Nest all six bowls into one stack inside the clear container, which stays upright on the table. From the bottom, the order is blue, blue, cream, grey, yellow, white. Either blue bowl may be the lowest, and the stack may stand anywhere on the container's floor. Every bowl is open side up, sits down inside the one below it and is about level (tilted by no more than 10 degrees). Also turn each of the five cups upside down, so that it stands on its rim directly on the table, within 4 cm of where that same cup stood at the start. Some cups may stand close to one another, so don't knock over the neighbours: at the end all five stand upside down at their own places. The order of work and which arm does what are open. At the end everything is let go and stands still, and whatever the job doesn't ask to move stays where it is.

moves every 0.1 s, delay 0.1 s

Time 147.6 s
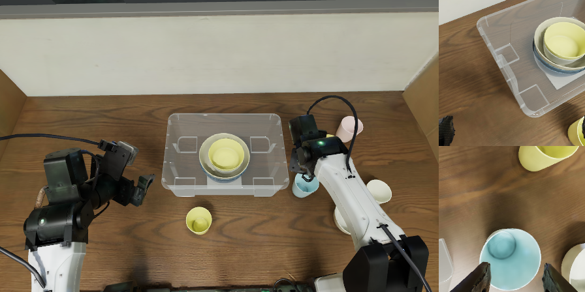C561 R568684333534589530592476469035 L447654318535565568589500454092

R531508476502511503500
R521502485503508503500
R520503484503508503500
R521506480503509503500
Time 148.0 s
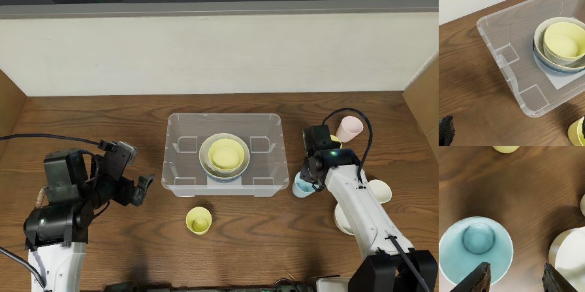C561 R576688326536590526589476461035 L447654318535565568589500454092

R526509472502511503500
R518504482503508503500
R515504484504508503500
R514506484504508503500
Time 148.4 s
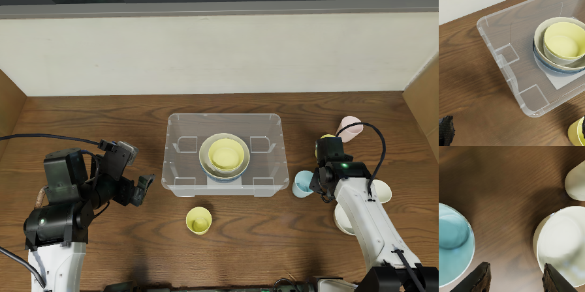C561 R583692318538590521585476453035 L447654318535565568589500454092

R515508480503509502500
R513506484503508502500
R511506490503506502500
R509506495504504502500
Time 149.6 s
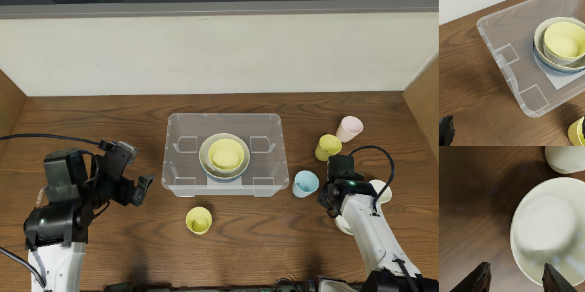C561 R590701309539591516578477442035 L447654318535565568589500454092

R503496503503500501500
R502496503503500501500
R502496503503500501500
R502496503503500501500
R502496502
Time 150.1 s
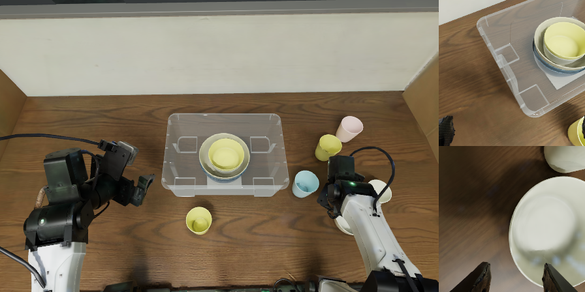C561 R590701309539591516578477442035 L447654318535565568589500454092

R501497502
hold
hold
hold
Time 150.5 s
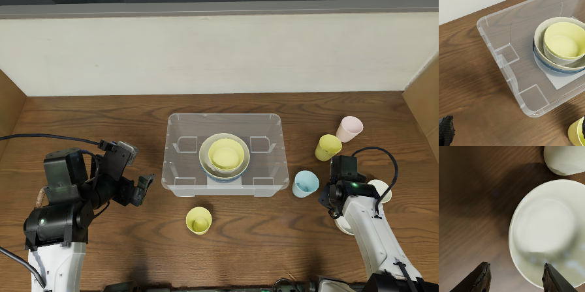C561 R591701309538591518578479442035 L447654318535565568589500454092

hold
R502509502
R503518503
R504528500
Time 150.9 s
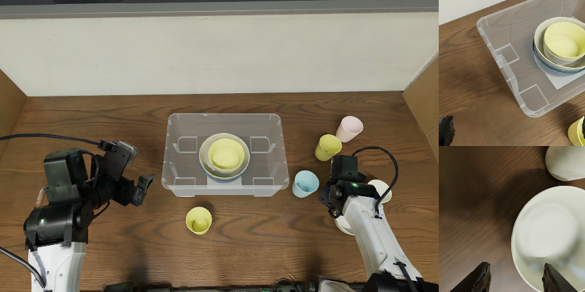C561 R591701311538590521578480441035 L447654318535565568589500454092

R504534497495500501500
R504532496494500501500
R504527496495499501500
R504521496496499501500
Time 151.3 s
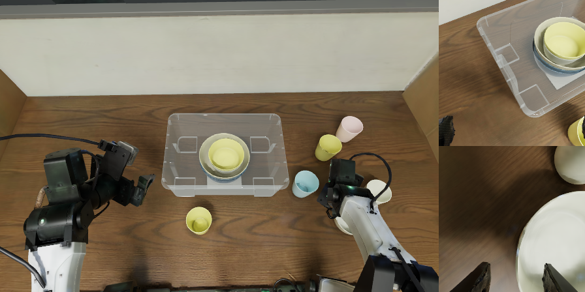C561 R593709313539590521578481441035 L447654318535565568589500454092

R503518495495499501500
R500514495495500501500
R499511495496500501500
R499509496497500501500
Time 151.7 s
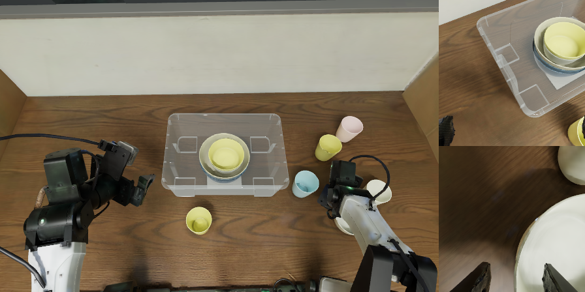C561 R594712313538590520578480441035 L447654318535565568589500454092

R499508495497500501500
R499508495496500501495
R498508495496500501495
R498507496497500500491
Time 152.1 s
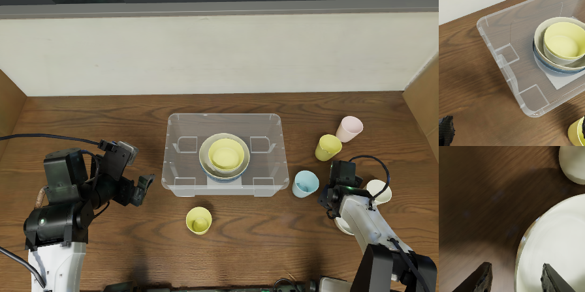C561 R594712313538590520578480441032 L447654318535565568589500454092

R499504497498500500491
R499502498499500500491
R499501499500500500491
R500500499500500500491
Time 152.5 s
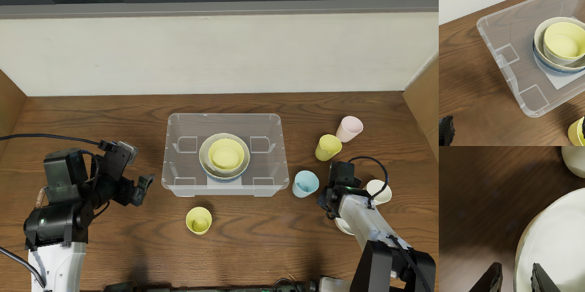C561 R594714312538591518578479442019 L447654318535565568589500454092

R500500500500500500492
R500499501500500500494
R500499501500500500495
R500499501500500500495
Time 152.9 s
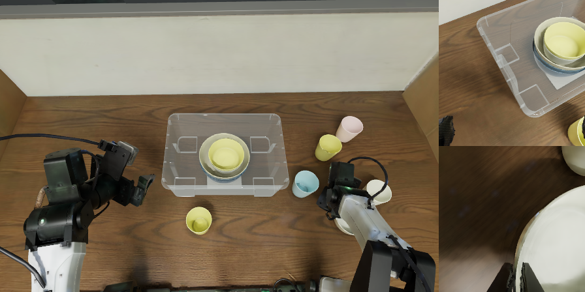C561 R594714312538591518578479442005 L447654318535565568589500454092

hold
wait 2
R500499501500500500506
R499482508504500499500
R498464514508499498500
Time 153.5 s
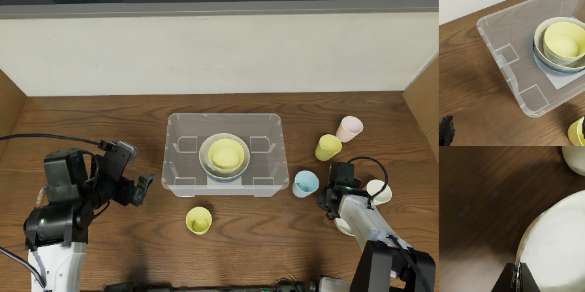C561 R594714311537591517579479442003 L447654318535565568589500454092

R498463513508500498500
R498468513509499498500
R497481505504500499500
R496487500
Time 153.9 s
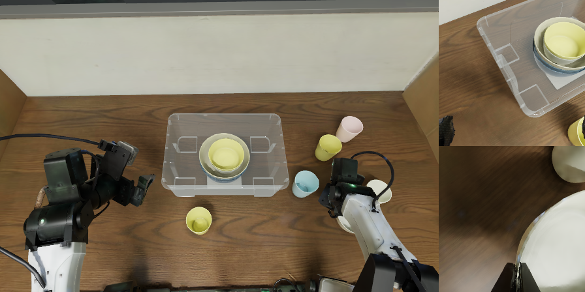C561 R593708311537591518579479442003 L447654318535565568589500454092

R496485502502500499500
R496484503503500499500
R498485505504501499500
R500485508505501498500
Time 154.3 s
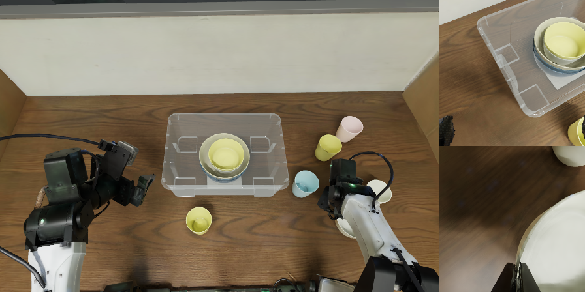C561 R592707308536592514579477444003 L447654318535565568589500454092

R500486509506501498500
R501486510506500498500
R501487509506500498500
R501487509506500498500
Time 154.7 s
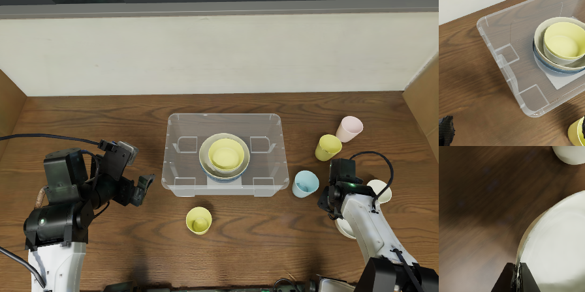C561 R592707308536592514579477443003 L447654318535565568589500454092

R501489508505500498500
R501493506503500498500
R501497503
R501499501
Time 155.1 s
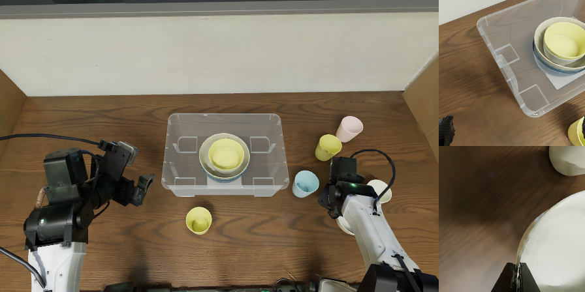C561 R592704310537591517579479443003 L447654318535565568589500454092

hold
hold
hold
hold
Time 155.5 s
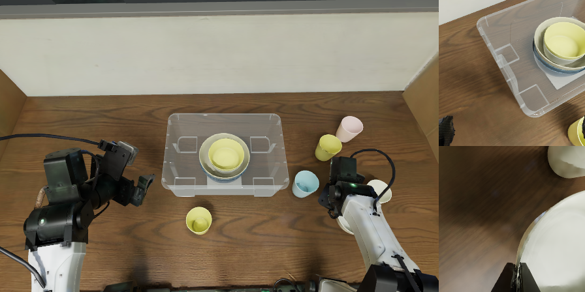C561 R592704310538591518579478442003 L447654318535565568589500454092

R495488508500497501500
R489477517500493501500
R482464527500488501500
R477461530499485501500
R471460532498483501500
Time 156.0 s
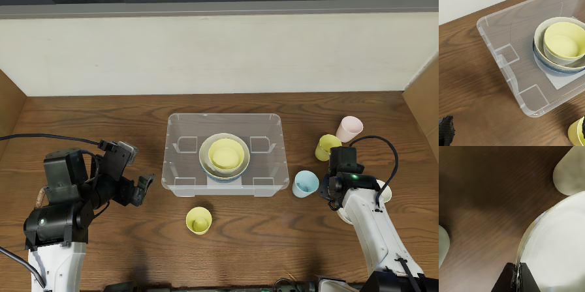C561 R588693317537590523582479447003 L447654318535565568589500454092

R467460534497481501500
R460464536497479502500
R456469537496478502500
R455483532495480502500
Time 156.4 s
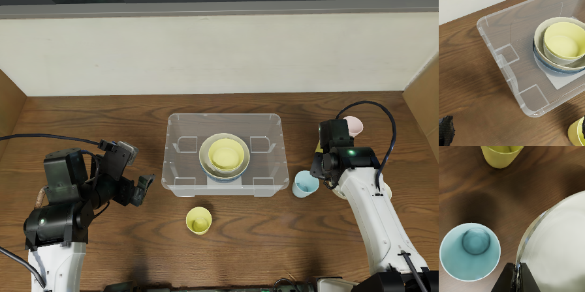C561 R577677328533589531591479463003 L447654318535565568589500454092

R458493527495482501500
R460500522495483501500
R471504514495487501500
R470506513495487501500
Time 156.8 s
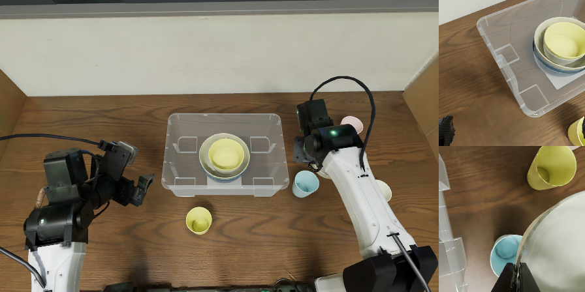C561 R564670338526589537596480480003 L447654318535565568589500454092

R466508513495487500500
R458509516495485500500
R467511511494488500500
R468512509494488500500
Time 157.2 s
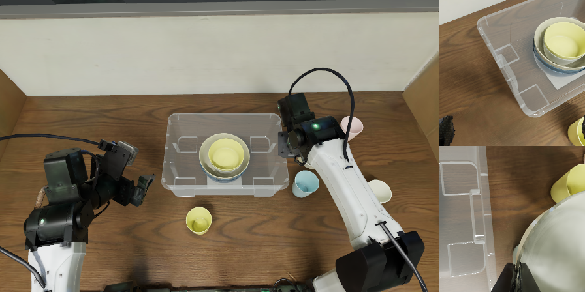C561 R553669343522589540598480492003 L447654318535565568589500454092

R465511509495487500500
R457512510495485500500
R466512507495488500500
R466514506494488500500
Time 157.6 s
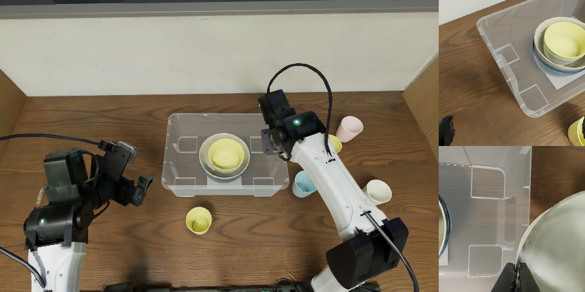C561 R541669346517589542598479504003 L447654318535565568589500454092

R463514505495488500500
R455516505495486500500
R464516503494488500500
R465517503495488499500
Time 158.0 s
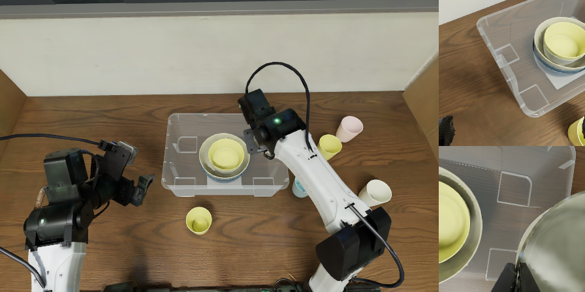C561 R529670348512589544597480515003 L447654318535565568589500454092

R463517502495488499500
R456519500495486499500
R465519500495488499500
R466519499495489499500
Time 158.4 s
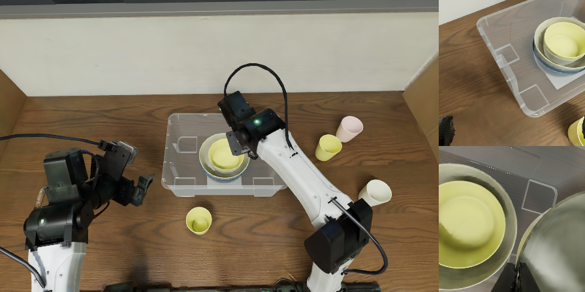C561 R517672348507590544594480526003 L447654318535565568589500454092

R463519499496488499500
R455520497496486500500
R465519497496489499500
R468524496496490499500
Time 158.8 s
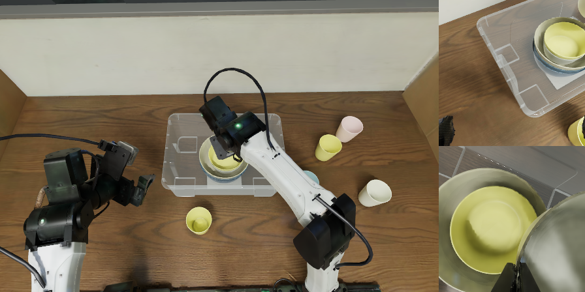C561 R506674347503590544591480536003 L447654318535565568589500454092

R467528496496490499500
R469530495496490499500
R475536494495491498500
R484538495495493498500
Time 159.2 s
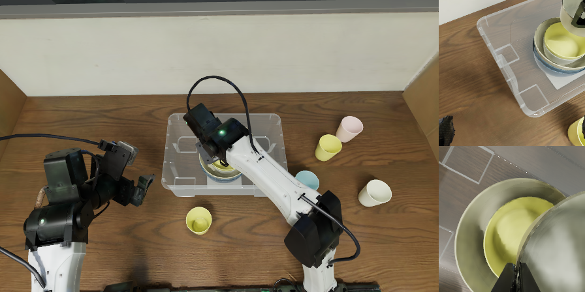C561 R495678347498589546588480543003 L447654318535565568589500454092

R491543493493494496500
R496542492492495495500
R497540492492496496500
R499538493493496496500
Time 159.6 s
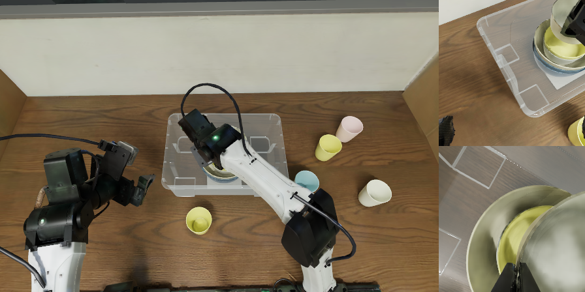C561 R492682347496588547587481545003 L447654318535565568589500454092

R500537492493496496500
R500536492493496496500
R500534492493497496500
R500533492493497496500
